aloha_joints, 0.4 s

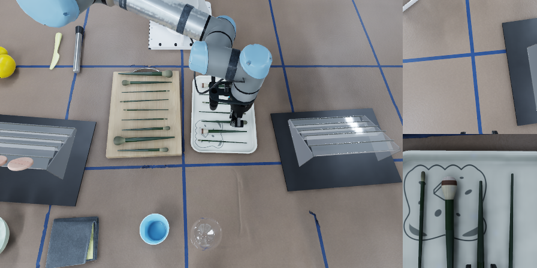R joints 24 -15 45 -79 106 165, 451 164 26, 0 -1 -100, -100 6 0, 25. L joints -88 -88 -95 -92 -136 1, 488 806 217, 1 0 -100, -9 -100 0, 32. Camera 847 -13 808, -40 8 -91, 6 100 6
[-1.541, -1.534, -1.654, -1.612, -2.374, 0.012, 0.37, 0.421, -0.259, 0.787, -1.378, 1.852, 2.885, 0.28]

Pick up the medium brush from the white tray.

[-1.541, -1.534, -1.654, -1.612, -2.374, 0.012, 0.36, 0.419, -0.258, 0.770, -1.362, 1.851, 2.877, 0.29]
